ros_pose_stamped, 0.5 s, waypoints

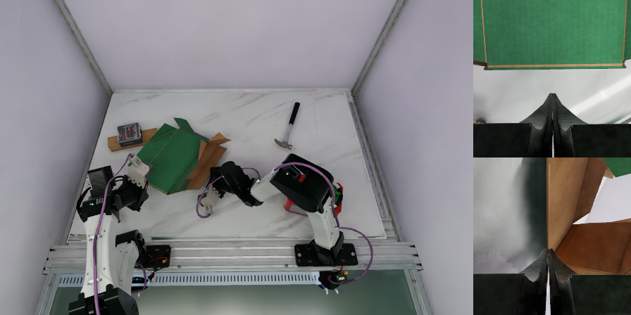R 312 78 33, 47 72 -52, 25 46 85, 2. L 182 290 106, 61 -35 -71, -51 -86 -1, 0. Camera -184 -6 960, 51 -1 -86, -1 -100 0
right_pose: {position: {x: 0.3120, y: 0.0780, z: 0.0327}, orientation: {x: 0.232, y: 0.840, z: 0.467, w: 0.149}}
right_gripper: {position: 0.0025}
left_pose: {position: {x: 0.1817, y: 0.2901, z: 0.1060}, orientation: {x: 0.892, y: -0.244, z: 0.368, w: 0.094}}
left_gripper: {position: 0.0000}

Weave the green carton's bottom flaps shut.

right_pose: {position: {x: 0.3113, y: 0.0771, z: 0.0299}, orientation: {x: 0.232, y: 0.843, z: 0.463, w: 0.146}}
right_gripper: {position: 0.0000}
left_pose: {position: {x: 0.2034, y: 0.2760, z: 0.1031}, orientation: {x: 0.892, y: -0.241, z: 0.371, w: 0.099}}
